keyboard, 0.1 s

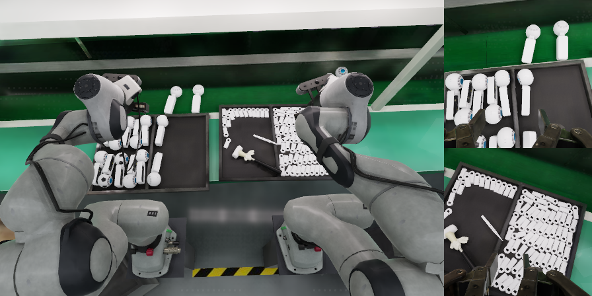R 300 800 550, -6 92 38, 94 -7 33, 36. L -353 801 592, 1 89 45, 100 2 -5, 70. Camera 1109, -2 89 46, 100 2 0

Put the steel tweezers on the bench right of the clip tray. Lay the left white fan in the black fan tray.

R> a8 f17 w4 k2 q3 l1 L> d3 f15 w17 e1 x1
